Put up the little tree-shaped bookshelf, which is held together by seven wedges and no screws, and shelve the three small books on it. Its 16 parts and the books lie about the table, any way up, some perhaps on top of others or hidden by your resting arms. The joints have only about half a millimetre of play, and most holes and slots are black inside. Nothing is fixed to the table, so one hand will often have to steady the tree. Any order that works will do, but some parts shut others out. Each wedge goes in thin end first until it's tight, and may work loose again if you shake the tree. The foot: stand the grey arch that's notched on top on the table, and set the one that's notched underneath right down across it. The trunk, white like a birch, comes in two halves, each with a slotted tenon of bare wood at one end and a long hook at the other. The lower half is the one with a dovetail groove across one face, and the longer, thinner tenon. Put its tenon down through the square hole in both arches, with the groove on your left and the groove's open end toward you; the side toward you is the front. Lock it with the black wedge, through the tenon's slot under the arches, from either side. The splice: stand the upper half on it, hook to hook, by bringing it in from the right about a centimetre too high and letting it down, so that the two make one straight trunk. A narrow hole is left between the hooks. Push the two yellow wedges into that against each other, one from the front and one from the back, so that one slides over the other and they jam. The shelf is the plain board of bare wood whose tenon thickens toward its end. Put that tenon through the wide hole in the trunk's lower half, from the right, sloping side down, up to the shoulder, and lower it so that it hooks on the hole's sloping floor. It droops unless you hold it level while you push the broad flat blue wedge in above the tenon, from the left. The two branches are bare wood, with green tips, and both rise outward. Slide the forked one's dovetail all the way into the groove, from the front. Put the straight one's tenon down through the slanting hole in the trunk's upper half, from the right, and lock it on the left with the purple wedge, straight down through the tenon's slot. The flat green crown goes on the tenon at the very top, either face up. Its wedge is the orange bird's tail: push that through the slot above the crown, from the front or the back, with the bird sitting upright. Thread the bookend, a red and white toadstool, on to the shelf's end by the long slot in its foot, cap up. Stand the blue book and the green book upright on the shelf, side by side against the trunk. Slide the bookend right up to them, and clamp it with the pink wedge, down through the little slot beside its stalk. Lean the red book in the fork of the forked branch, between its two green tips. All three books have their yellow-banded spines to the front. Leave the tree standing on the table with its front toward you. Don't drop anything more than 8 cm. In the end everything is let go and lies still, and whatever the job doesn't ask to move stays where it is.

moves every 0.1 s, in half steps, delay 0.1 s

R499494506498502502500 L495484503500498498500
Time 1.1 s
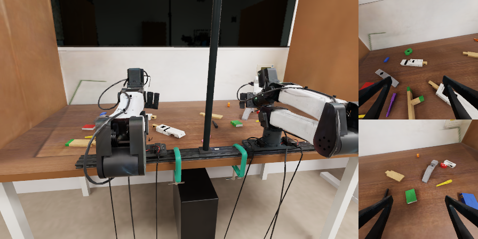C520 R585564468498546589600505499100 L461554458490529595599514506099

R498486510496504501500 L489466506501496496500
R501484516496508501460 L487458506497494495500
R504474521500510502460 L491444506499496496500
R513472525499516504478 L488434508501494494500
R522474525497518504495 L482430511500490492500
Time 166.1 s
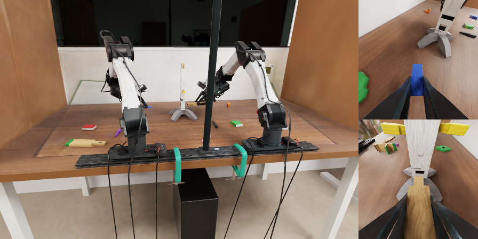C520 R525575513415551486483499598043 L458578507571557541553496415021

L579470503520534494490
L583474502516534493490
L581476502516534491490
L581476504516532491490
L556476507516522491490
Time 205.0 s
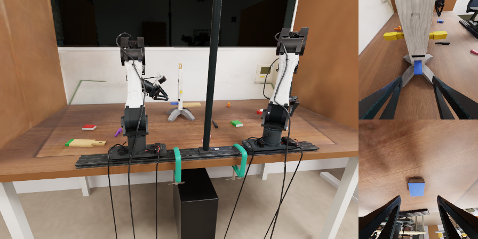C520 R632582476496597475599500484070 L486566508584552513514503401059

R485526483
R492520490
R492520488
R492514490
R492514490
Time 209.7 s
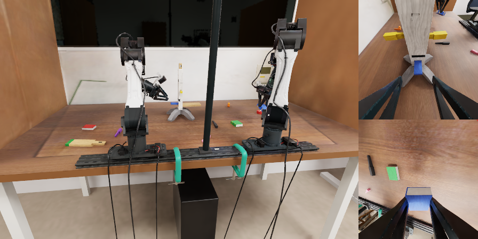C520 R605571482470595500592529526040 L486566508584552513514503401059

R426464526526474525490
R426466526526474525490
R419466529527474528490
R430468523524478523490
R424464522524476525490
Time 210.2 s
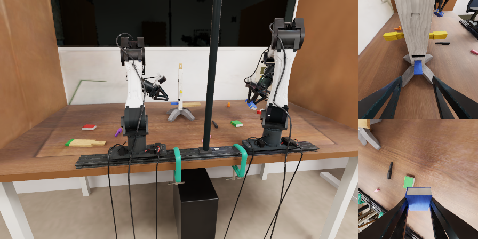C520 R592568488456589508582537545040 L486566508584552513514503401059

R420462525528474526490
R428464523524476521490
R422462522526474525490
R416462524528472526490
R425464520524476523490
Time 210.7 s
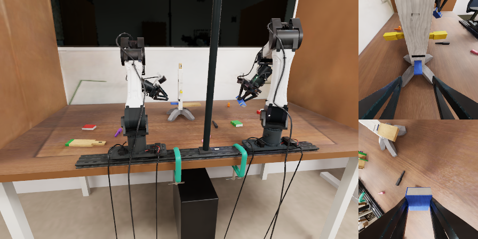C520 R580565493444582512570539561040 L486566508584552513514503401059

R421466517523476527490
R416466522525474527490
R426470514520476524490
R420472513517474526490
R417474520521472529490
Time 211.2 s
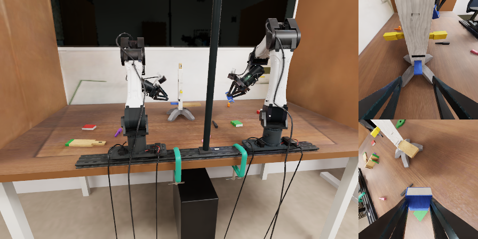C520 R566561498433573514555536576040 L486566508584552513514503401059

R427476518517476526490
R425470518519474526490
R417464527525472529490
R428464523522476525490
R424462524523474527490
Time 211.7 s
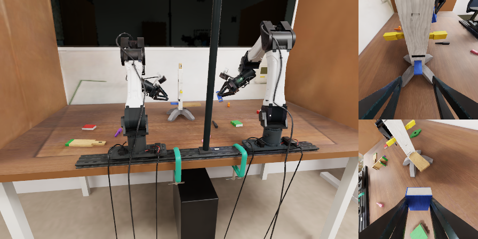C520 R553561501423562511538532587040 L486566508584552513514503401059

R419460529527472530490
R428462523524476525490
R425464518521474527490
R418462523525472529490
R431466519520476524490
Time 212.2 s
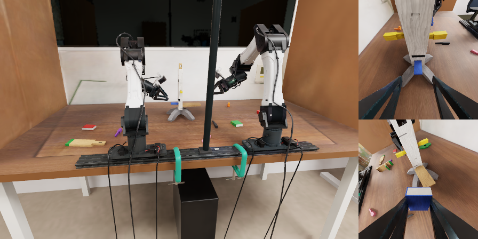C520 R540559506414551507522523595040 L486566508584552513514503401059

R426470514519472526490
R421468519527470530490
R434470516522476525490
R434474505518474524490
R435474510520474524490
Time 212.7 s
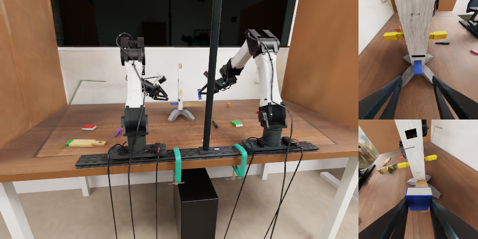C520 R528559510408539499505513599040 L486566508584552513514503401059

R435476512522474525490
R444486503516478521490
R455488499513484517490
R462490499509488514490
R466490495506488511490
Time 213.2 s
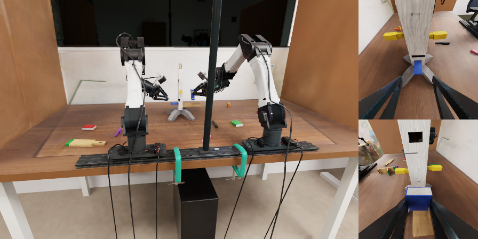C520 R518560512405531493493501600040 L486566508584552513514503401059

R471496492500490510490
R473498493500490508490
R475496493500492508490
R473496493500490508490
R477496491498492508490
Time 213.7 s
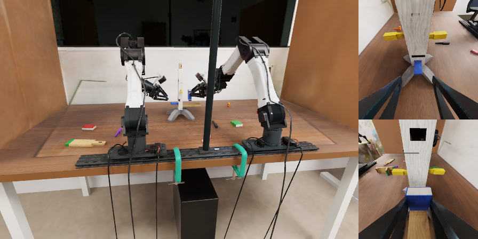C520 R515562513404528492490497599040 L486566508584552513514503401059

R481496492497492507490
R485490493497494506490
R487490491497494506490
R487490493497494506490
R487490493497494506490
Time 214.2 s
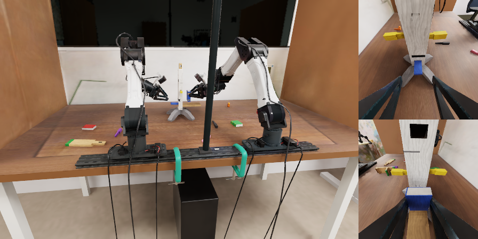C520 R513563512404527490489497599040 L486566508584552513514503401059

R489490496497496504490
R494490499
R497490504
R499492504
R500494502
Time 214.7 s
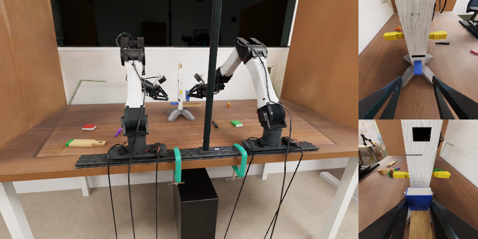C520 R512562511404525488487498599040 L486566508584552513514503401059

hold
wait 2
R494506499
R488510500502500502490
R486514499
R491522492494500499490
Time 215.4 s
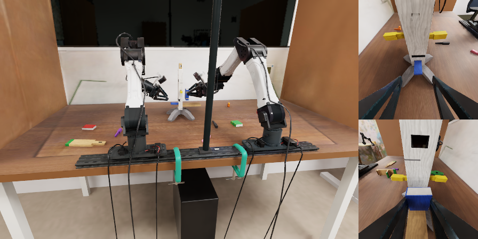C520 R511560513404524489487494599040 L486566508584552513514503401059

R494530489490500498490
R494532491492500498490
R490534488492500500490
R491536486490500500490
R497532485486500497490
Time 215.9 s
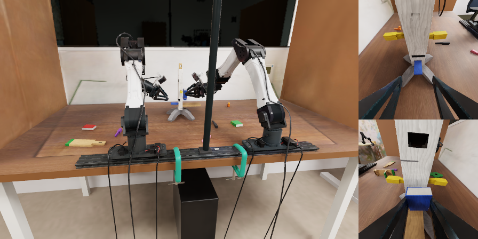C520 R508561513403522489487492599040 L486566508584552513514503401059

R503528486487500495490
R504524489491500496490
R504522491493500497490
R504520491
R504518491
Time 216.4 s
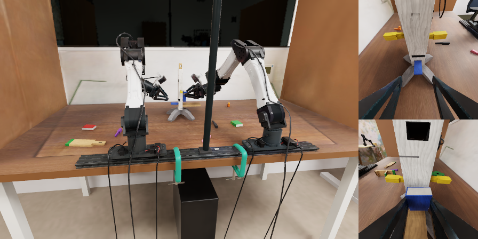C520 R507563512403522488486495599040 L486566508584552513514503401059

R503514493
R501510496
R500506498
hold
hold
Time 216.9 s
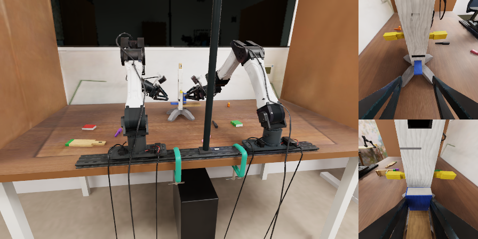C520 R508565511403523487486498599040 L486566508584552513514503401059

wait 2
R498504502
R498506502
R496508501
R493508503
R495504503
R495502503
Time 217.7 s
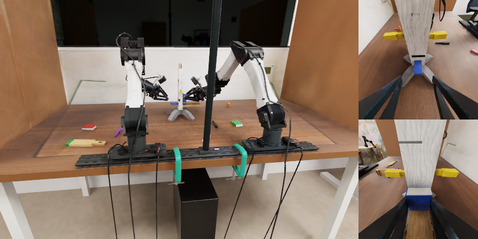C520 R507566511404523487486499599040 L486566508584552513514503401059

R497498504
R497498504
R497498504
R497498504
hold
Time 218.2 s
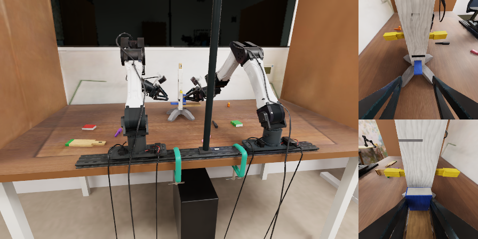C520 R507566511404523487486498599040 L486566508584552513514503401059

hold
hold
hold
R500500502502502500538
R500500500502502500538
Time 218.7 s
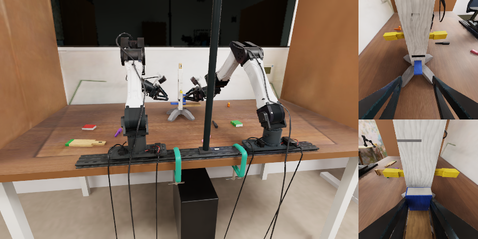C520 R507566512403523487486497599048 L486566508584552513514503401059

R502500498498500500521
hold
R500496500
R499494504
R522478510506502501500
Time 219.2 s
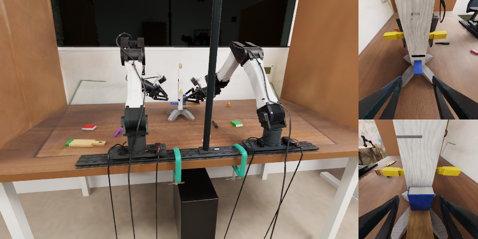C520 R507567511404523487487499599076 L486566508584552513514503401059

R543464519507502503500
R560444528513502505500
R570422540523504509500
R565428533524506505493
R554440517516508499493
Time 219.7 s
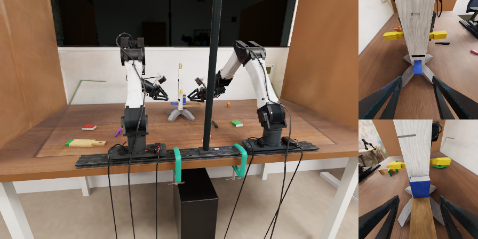C520 R515567512404526488489506599075 L486566508584552513514503401059

R546454507512510492500
R546466503507514487500
R557472499496520479500
R568478495487526471500
R571480493486530467500
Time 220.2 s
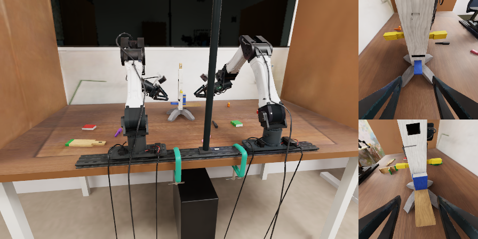C520 R524563511406534493497510599070 L486566508584552513514503401059

R571482493486532465500
R567490491483532464500
R563498488479532463500
R562504486477532461500
R562504486477532461500
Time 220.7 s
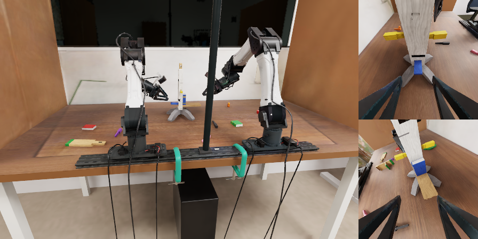C520 R534562507416554502517523596070 L486566508584552513514503401059

R564504486479532461500
R564504486481534462500
R566502484479534461500
R567500482479536461500
R564496484481534462500
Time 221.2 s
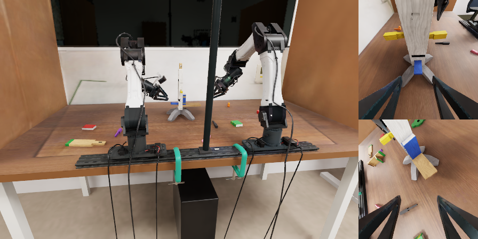C520 R544564502433574503539532586070 L486566508584552513514503401059

R562492486483534460500
R562490486483534460500
R561488491485534460500
R560484495487534461500
R560482497489534461500
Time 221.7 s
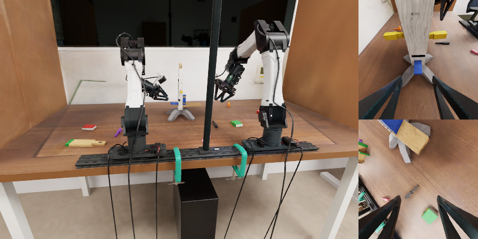C520 R554567495454589497562534570070 L486566508584552513514503401059

R558482495490532459500
R556484495490532459500
R554488494490532459500
R551494492490530459500
R551502492488530459500
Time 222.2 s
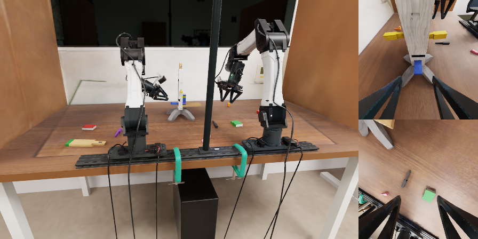C520 R564567491476597490581525552070 L486566508584552513514503401059

R549510489486530458500
R547522489482532458500
R545530486482532458500
R533520498490522469500
R522520500496516479500
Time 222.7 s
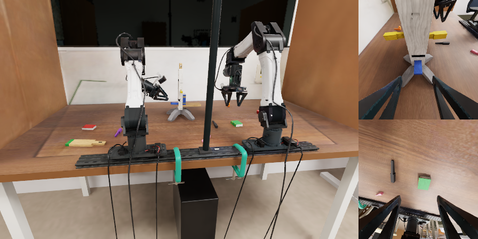C520 R571571486496597478593511534070 L486566508584552513514503401059

R516522501501510486500
R513526498500506488500
R512530492496504489500
R510528492496504491500
R510526492498504491500
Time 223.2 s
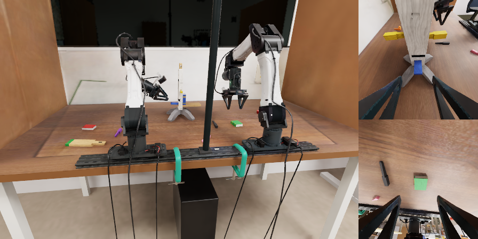C520 R573575485502597476596505528070 L486566508584552513514503401059

R510524492498502491500
R510524492498502491500
R509524494498502491500
R509518494497502493500
R509514496
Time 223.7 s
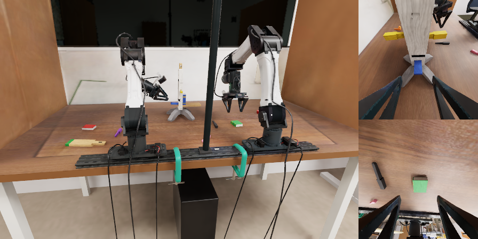C520 R573578484504597475596503527070 L486566508584552513514502401059

R507510497
R507508497
R507508497
R507508497
R506506499
R504504499
hold
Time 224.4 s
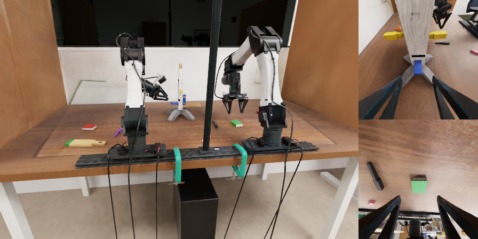C520 R574579483505596474596502526070 L486566508584552513514502401059

hold
hold
hold
R501520496
R502536490504500501500
R503534486
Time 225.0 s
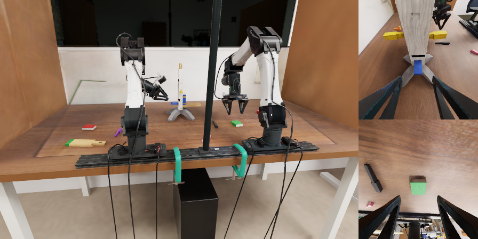C520 R574582484506597476596501526070 L486566508584552513514502401059

R503528484
R502522492
R502522492
R501514494
R501514496
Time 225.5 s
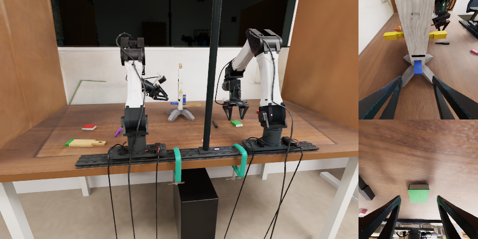C520 R574588481506597476596501526070 L486566508584552513514502401059

R501514496
R501516494
R501512494
R501510496
R500510498
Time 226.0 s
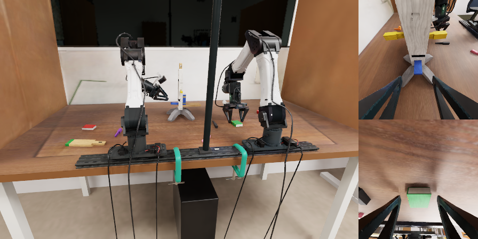C520 R575591480506597476596501526070 L486566508584552513514502401059

R500508498
R500504498
hold
hold
hold
R500500500500500500460
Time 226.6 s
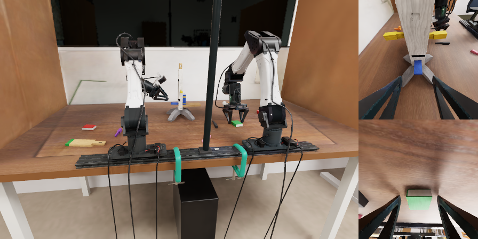C520 R575592480506597476596501526070 L486566508584552513514502401059

R500500500500500500460
R500500500500500500481
R500500500500500500490
R500500500500500500490
R500500500500500500490
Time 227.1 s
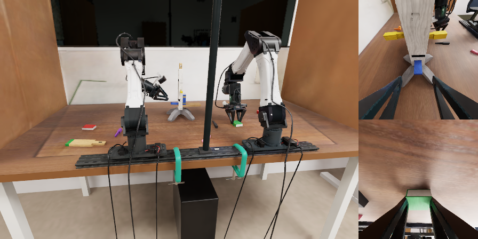C520 R575592480506597476596501526039 L486566508584552513514502401059

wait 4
R498466510504500501490
R496432520508500502490
R495412527514498511490
R494400540527496519490
R484404542531486528490
R475412544534478535490
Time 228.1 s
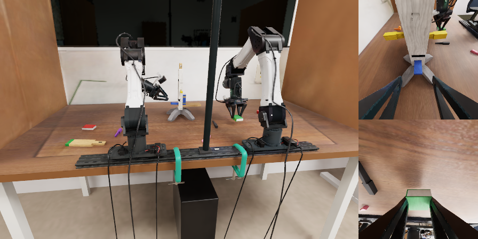C520 R574583481504598479596502528039 L486566508584552513514502401059

R465422544533472539490
R459426543533470541490
R454428548533468541490
R452428548535468541490
R450434545533468541490
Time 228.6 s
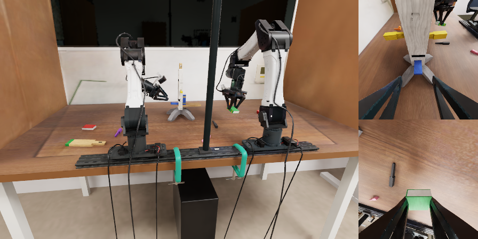C520 R569574486486599492588516544039 L486566508584552513514502401059

R450438539531468541490
R448442539530466543490
R446444536530466543490
R446444536530466543490
R444448536528466542490
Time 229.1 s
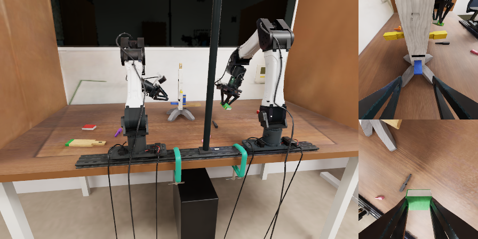C520 R560571491466594500573526563040 L486566508584552513514502401059

R444444538530468545490
R443442544532468545490
R441444541530468545490
R439446541530466545490
R439448539530466547490
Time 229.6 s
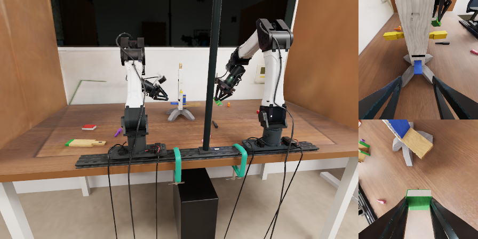C520 R550566496446584505553530579040 L486566508584552513514502401059

R439446539530466547490
R440446537530466547490
R440444537532466547490
R440444537532468547490
R440444535532468547490
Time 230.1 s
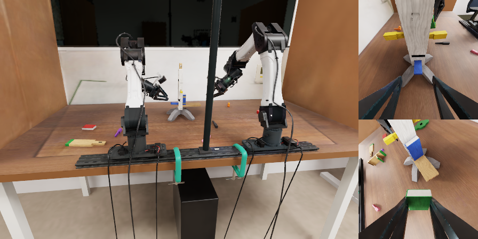C520 R540563504426567504529526592040 L486566508584552513514502401059

R437448531530466547490
R436448526530464547490
R434452524532464547490
R434452524533466549490
R433458520531466549490
